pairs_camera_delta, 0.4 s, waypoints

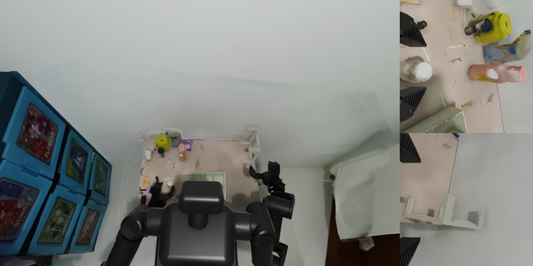R 342 178 1273, -20 -40 90, 97 -19 13, 108. L -201 328 1352, 17 -31 94, 97 24 -10, 64. Camera 1464, 2 -47 -88

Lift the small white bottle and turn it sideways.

L: position x=+5 y=+10 z=+7 rotation rx=-2.2 ry=+0.5 rz=+1.5 grip=-1
